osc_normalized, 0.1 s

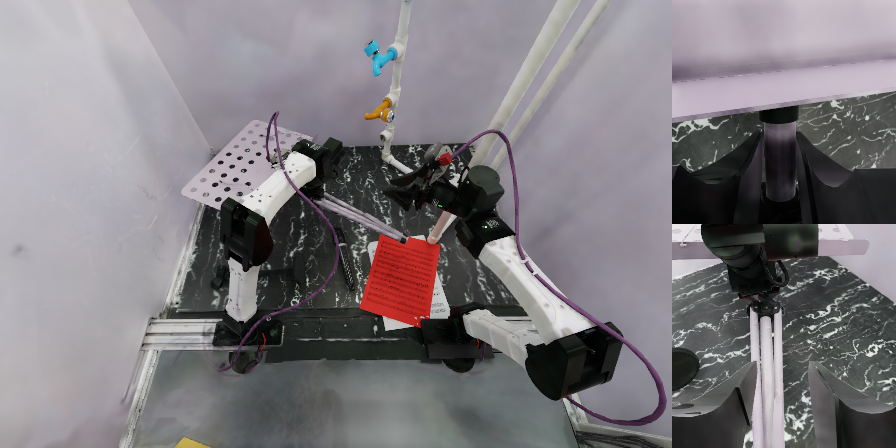R 297 -102 327, 53 85 -1, 85 -53 -2, 36. L 404 148 167, 40 52 -75, 87 -47 14, 19. Camera -121 27 853, 51 2 -86, 0 -100 -2

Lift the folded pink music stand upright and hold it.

[0.000, 0.000, 0.000, 0.000, 0.000, 0.000, 0.15, -0.021, 0.003, 0.050, 0.012, -0.026, -0.027, 1.00]
